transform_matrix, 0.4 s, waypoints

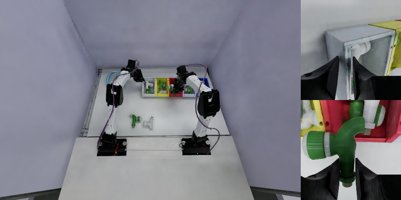R 399 -182 112, 34 16 -93, -7 -98 -19, 24. L 550 93 80, 45 -50 -74, -3 -84 54, 22. Camera -197 32 965, 52 -1 -86, -1 -100 0
right matrix: 0.938 -0.071 0.339 0.399 -0.132 -0.978 0.160 -0.182 0.321 -0.195 -0.927 0.112; gripper: 0.024
left matrix: 0.894 -0.033 0.448 0.550 0.217 -0.841 -0.496 0.093 0.393 0.541 -0.744 0.080; gripper: 0.022

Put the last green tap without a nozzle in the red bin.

right matrix: 0.950 -0.105 0.293 0.456 -0.178 -0.955 0.235 -0.200 0.255 -0.276 -0.927 0.138; gripper: 0.010
left matrix: 0.894 -0.028 0.448 0.551 0.220 -0.843 -0.491 0.095 0.391 0.537 -0.747 0.077; gripper: 0.002
